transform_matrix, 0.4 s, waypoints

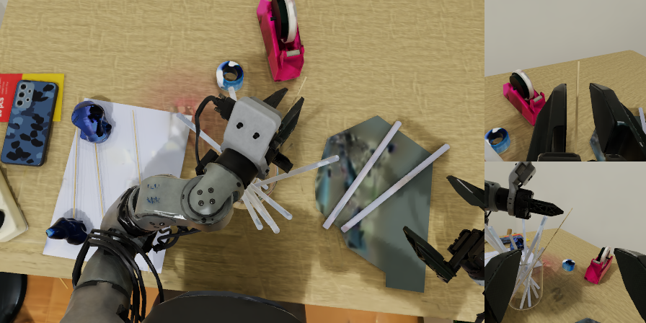R 212 -226 270, 57 81 10, 81 -58 8, 78. L 327 -40 268, 86 -50 -13, -49 -87 11, 19. Camera 149 19 701, 20 -1 -98, 12 -99 4
right matrix: -0.123 0.809 0.575 0.212 -0.039 -0.583 0.812 -0.226 0.992 0.077 0.103 0.270; gripper: 0.078
left matrix: 0.171 -0.489 0.855 0.327 0.030 -0.865 -0.501 -0.040 0.985 0.112 -0.133 0.268; gripper: 0.019

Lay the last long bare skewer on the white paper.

right matrix: -0.123 0.809 0.575 0.212 -0.040 -0.583 0.811 -0.226 0.992 0.076 0.104 0.270; gripper: 0.079
left matrix: 0.169 -0.488 0.856 0.351 0.029 -0.866 -0.499 -0.053 0.985 0.109 -0.132 0.264; gripper: 0.020
